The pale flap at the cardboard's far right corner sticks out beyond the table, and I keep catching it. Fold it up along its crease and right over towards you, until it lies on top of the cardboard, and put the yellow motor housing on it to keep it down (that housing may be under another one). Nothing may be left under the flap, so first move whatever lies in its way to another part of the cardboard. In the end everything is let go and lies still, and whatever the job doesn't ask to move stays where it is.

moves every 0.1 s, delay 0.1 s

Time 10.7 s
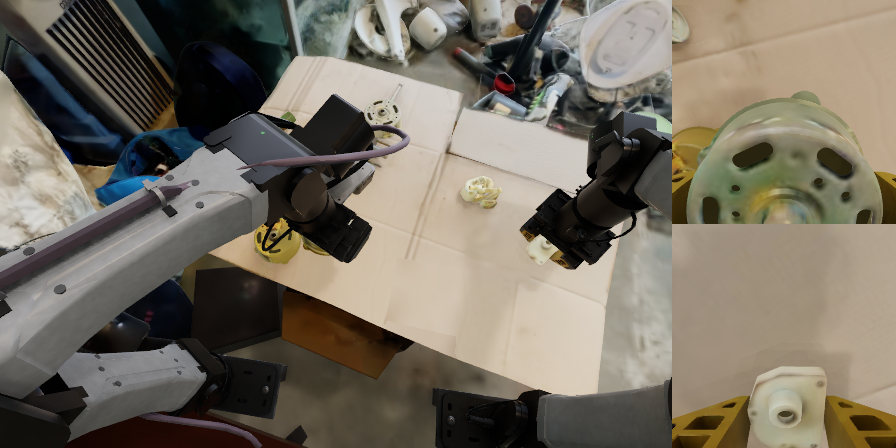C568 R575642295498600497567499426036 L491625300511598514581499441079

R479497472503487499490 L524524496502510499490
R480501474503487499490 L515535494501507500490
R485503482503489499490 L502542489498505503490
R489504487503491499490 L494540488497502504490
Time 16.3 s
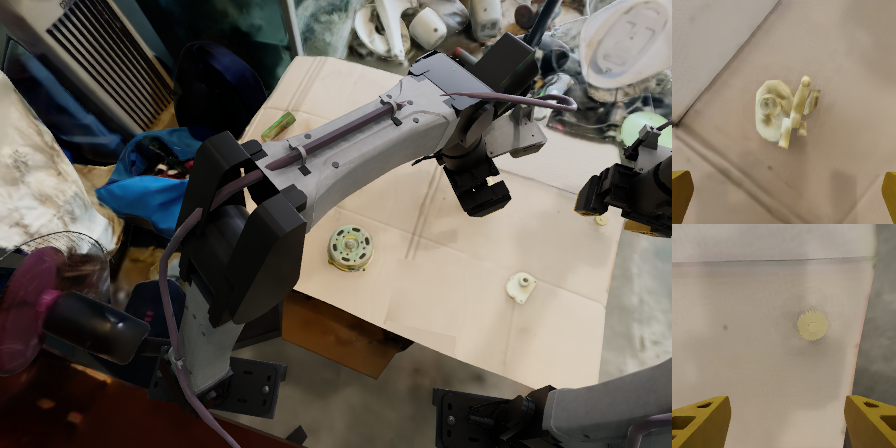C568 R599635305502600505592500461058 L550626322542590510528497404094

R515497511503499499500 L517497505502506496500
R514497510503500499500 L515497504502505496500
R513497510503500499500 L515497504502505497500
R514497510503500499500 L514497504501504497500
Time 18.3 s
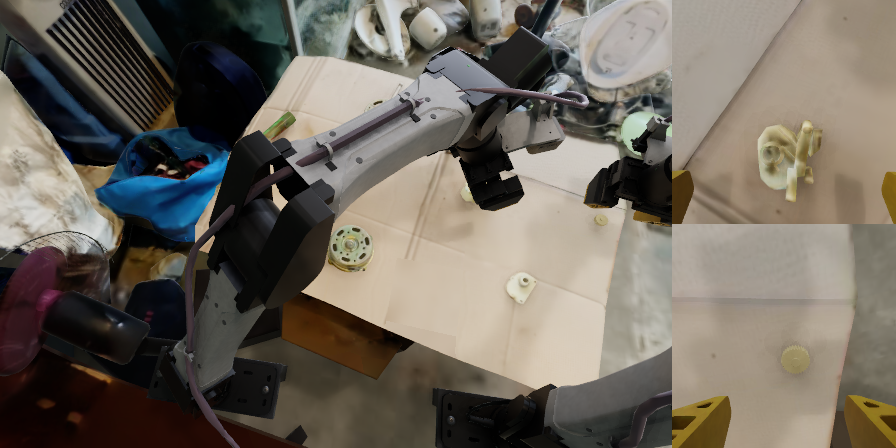C568 R604636309503600508593500464058 L557627324548587508519498402094

R504498501
R504498501
R503499501
R503498501
R503499501
R503498501
R503498501
R503498501
R503498501
R503499501
R503499501
R502500501
hold
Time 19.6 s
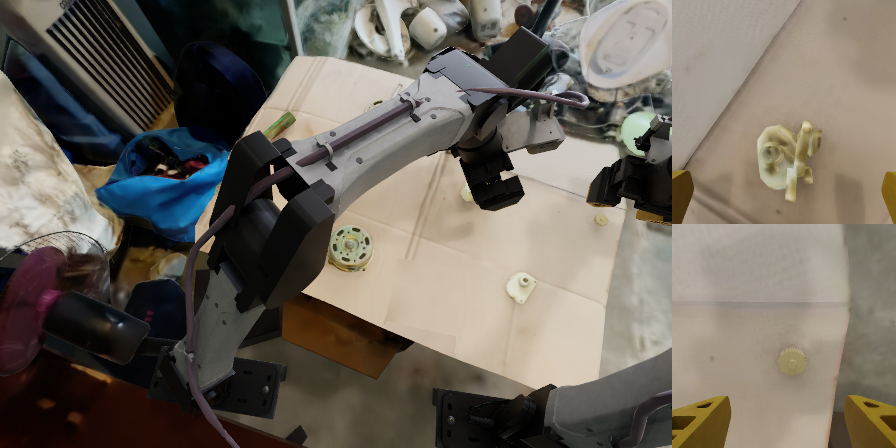C568 R605635309503600508593500464058 L557627324548587508519498402094

hold
hold
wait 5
R500508500500500500491 L501512500500500500491
R500517500500500500491 L503524500500500500491
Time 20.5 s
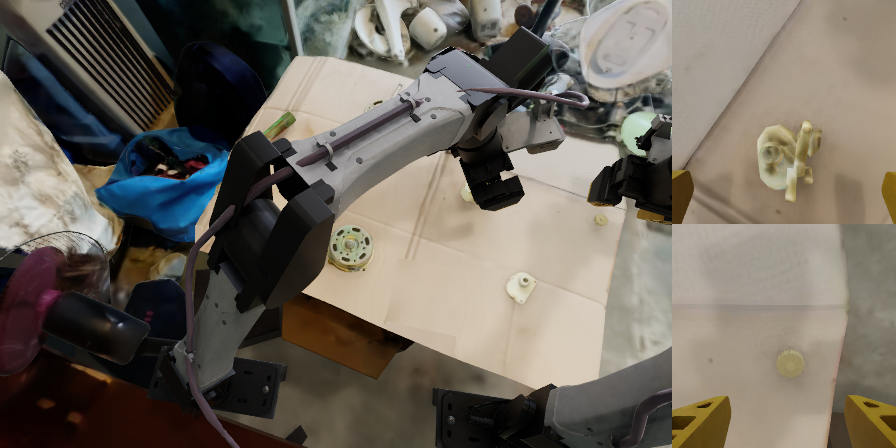C568 R605635310503600508593500463056 L557627324548587508519498402092

R500524498500500501493 L503536499500500501495
R496528492497500502500 L499544496498499503500
R494528490496500503500 L497543495497499504500
R494520491497500502500 L495531497498499504500
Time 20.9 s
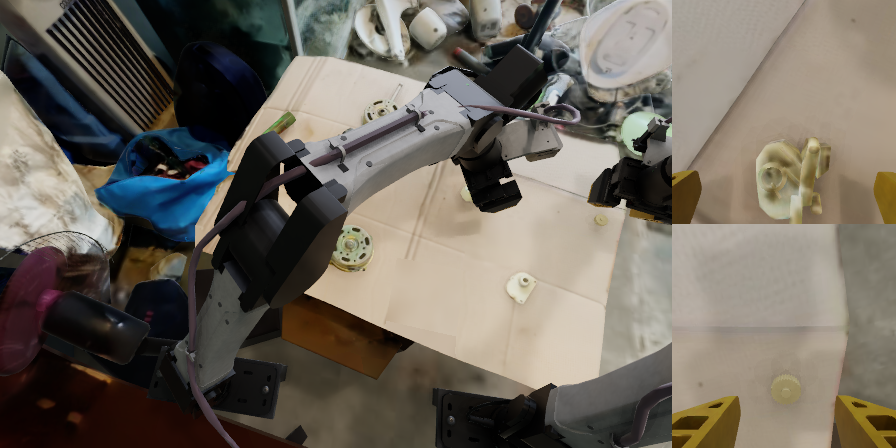C568 R607640312505599511593500463048 L560634325550586509518500402086

R494517492497500502500 L496525498498499503500
R495516492497500502500 L497522499
R495517492497500502500 L497524498
R494517491497500502500 L495525497499499503500
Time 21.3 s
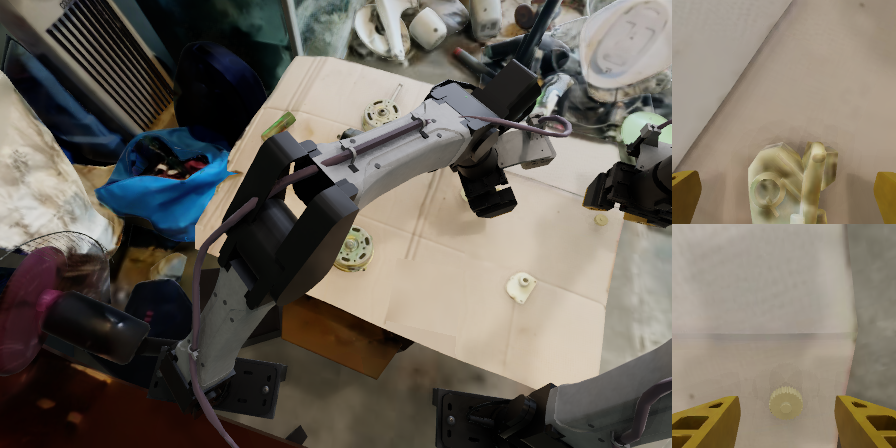C568 R607643312505599511593500463048 L560638325550586508518499402086

R494516491497500502500 L495524497499499503500
R494515492 L495522497499499502500
R495516492498500502500 L495522498499498502500
R494515491497500502500 L495522497498498503500
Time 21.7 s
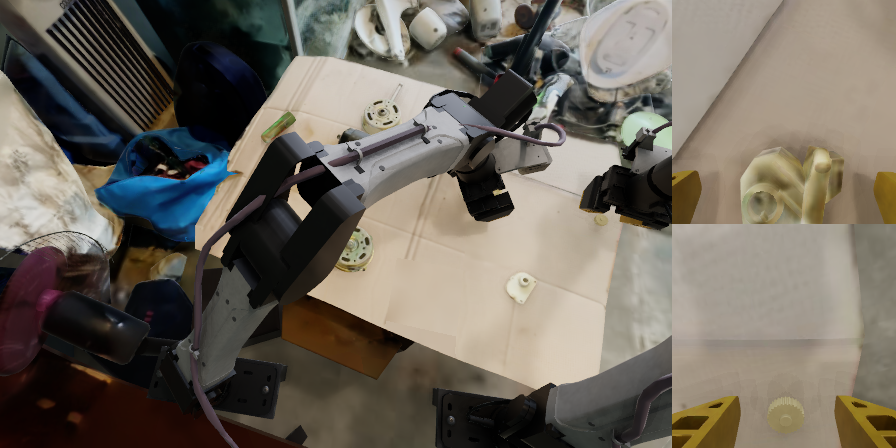C568 R607646312505599511593500463048 L561642325550586509518500402086

R494513490497500502500 L495519497498498503500
R494511491497499502500 L495516498498498503500
R494509492 L495512498499498502500
R494509492 L495511499
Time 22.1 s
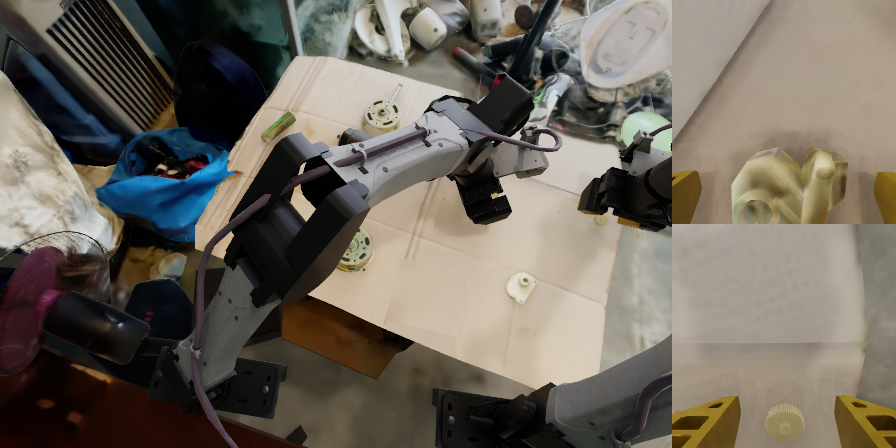C568 R607647312504599510593500463048 L560644324549587508517499402086

R494509492 L495511499
R494509492 L494511498499498502500
R494509492 L494511498499498502500
R494509492 L494511498499498502500
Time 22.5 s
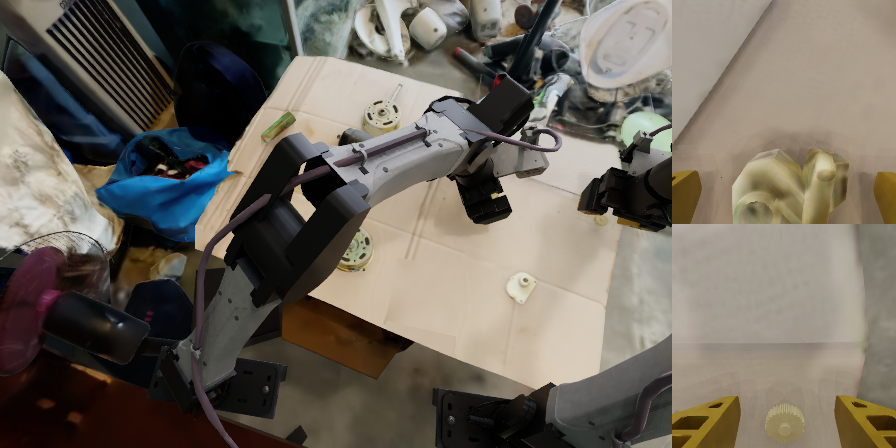C568 R607647311504599510593500463048 L561644325549587508517499402086

R494509492 L495510498499498502500
R495507494 L495510499499498502500
R497504496 L495510499499498502500
R499501499 L495510499
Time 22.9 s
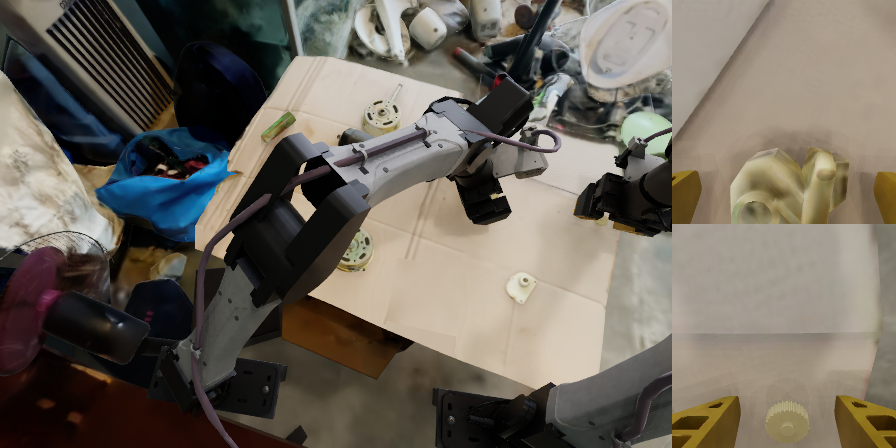C568 R606649310503600508593500463048 L560644324549587508517499402086

R499500500 L495510499
L495510499
L495509499
L496506499
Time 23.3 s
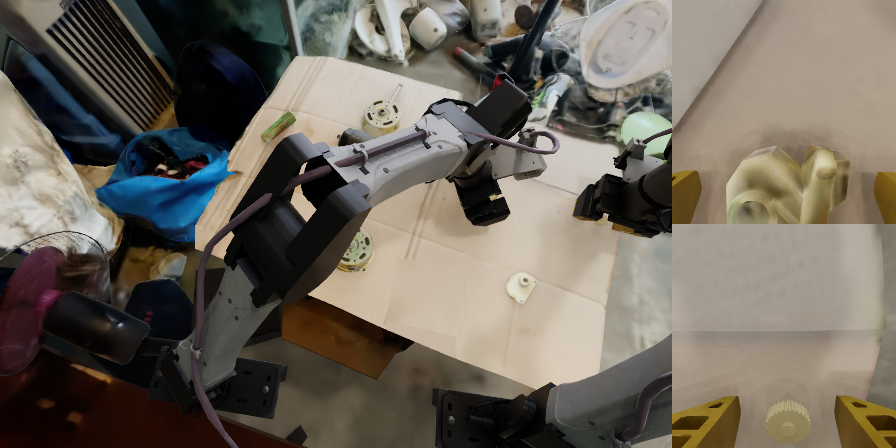C568 R606649309503600508593500463048 L560646324549587507518498402086

L498503501
L498502501
L499502501
L499502501
L498502501
L498502501
L499502501
L499501501
hold
L499501501
L499501501
R500500500500500500491 L499501501501500501491
R500500500500500500491 L499501501501500501491
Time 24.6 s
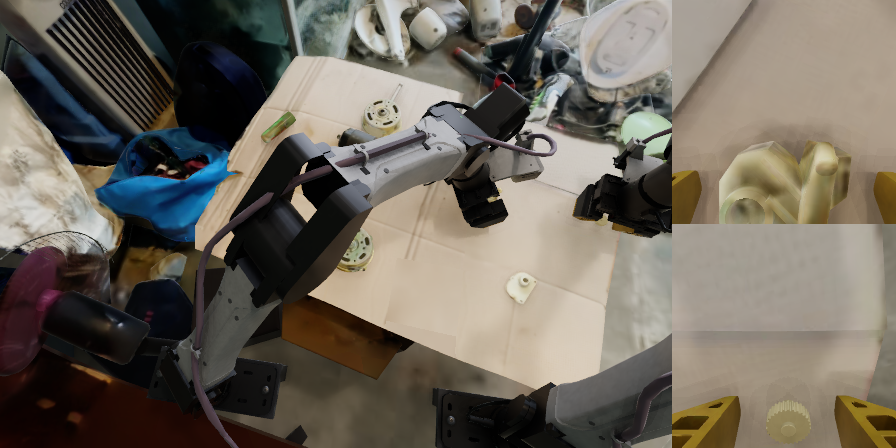C568 R606649310503600508593500463044 L559646324548587507519498402081

R500500500500500500482 L499501501501500501482
R500500500500500500482 L499501501500500501482
R500500500500500500482 L499501501500500501482
R500500500500500500484 L499500501500500500482
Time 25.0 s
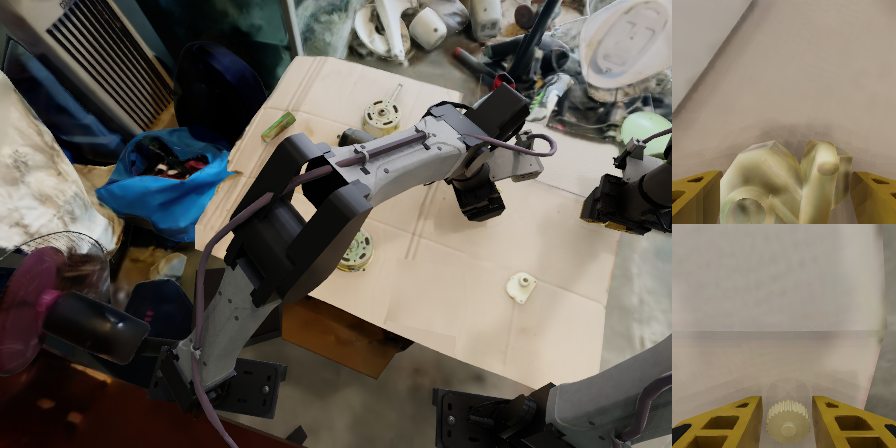C568 R606649310503600508593500463022 L559647324548587507519498402059

R500500500500500500487 L500500501501500500482
R500500500500500500488 L500499501501500500482
R500500500500500500492 L499499501500500500482
R500500500500500500492 L499499501500500500491
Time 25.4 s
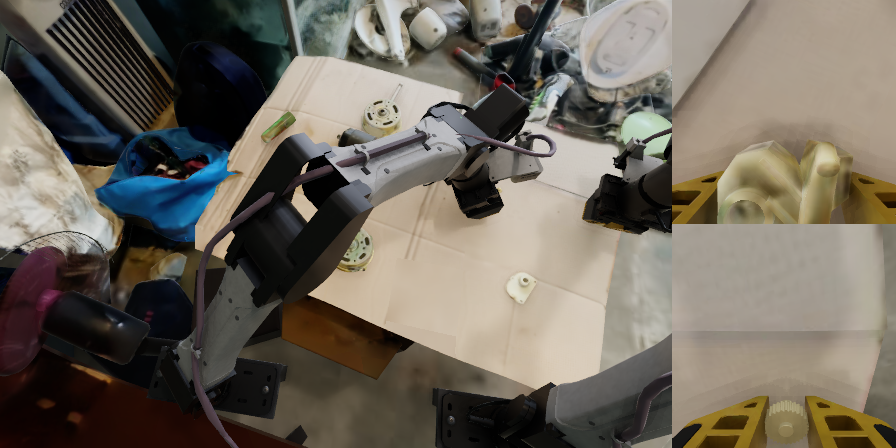C568 R606649310503600508593500463017 L559647324548588507519498402050

R500500500500500500492 L500499501501500500491
R499487498 L498486501501500500491
R498473496 L496472500
R493470485 L482469498501497500490
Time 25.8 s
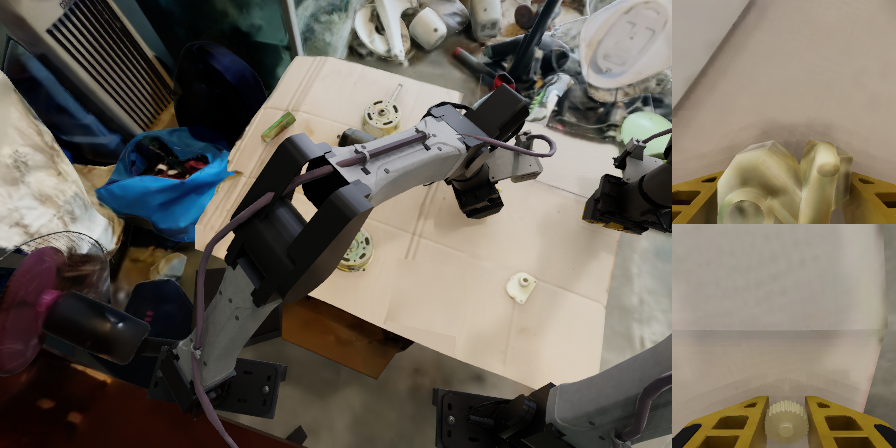C568 R604649308501600505593501463017 L559647323547588507519497402050

R491467480504500497490 L471465498502494498490
R490469477506501496490 L466465499503493497490
R487478470504501497490 L464466502504491496490
R486487466503501498490 L460471504504490496490
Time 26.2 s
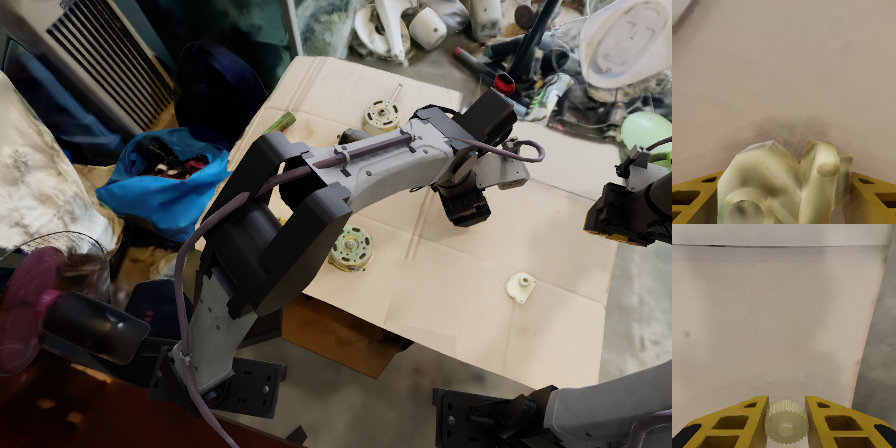C568 R600643301501600506593501463017 L551644319544589506522496402050

R486490466503501498490 L459475503503490497490
R486489467504500498490 L458477503503489497490
R486489467504500498490 L458477502504489496490
R486490468503500498490 L459478502504490496490
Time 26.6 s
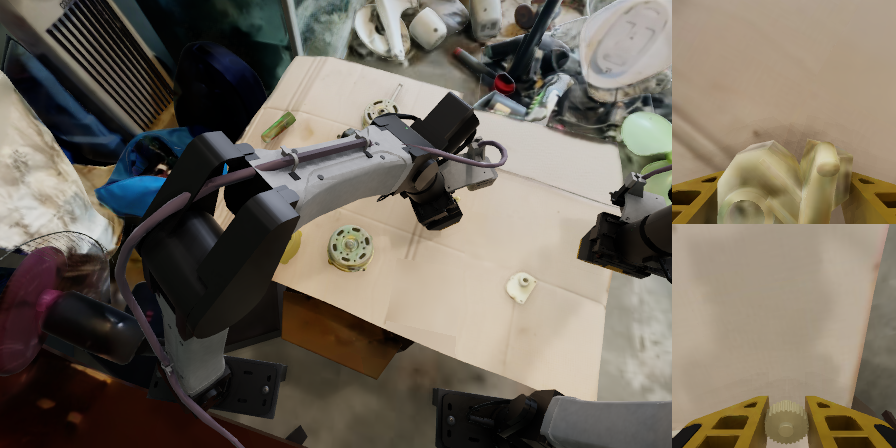C568 R593642287501600506593501463017 L536643317543590511532496405050

R487495470503500497490 L461481502504490497490
R488498473503500498490 L465485503504491497490
R491500476503501498490 L469488503504491497490
R494499483503501498490 L476488504504493497490
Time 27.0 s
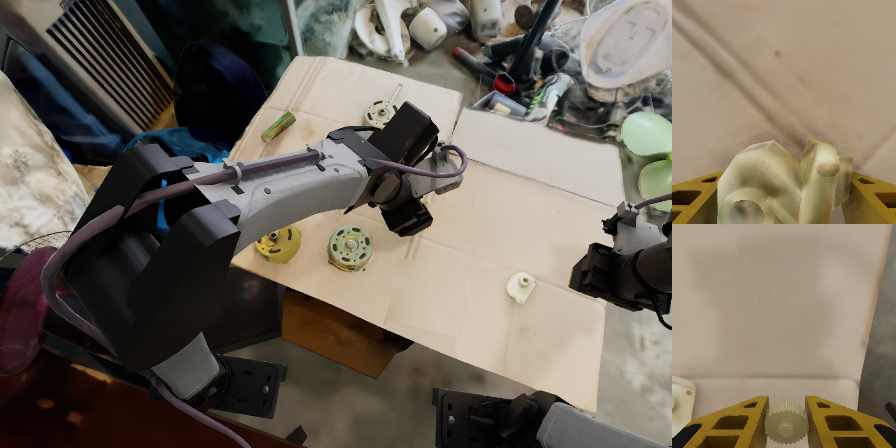C568 R588643276501600506593501463017 L524643315542589515539497408050

R498503490503500498490 L485491505504495497490
R500505496503500498490 L492493506504497497490
R501507498 L494495506503497497490
R501506498 L494496506503498498490
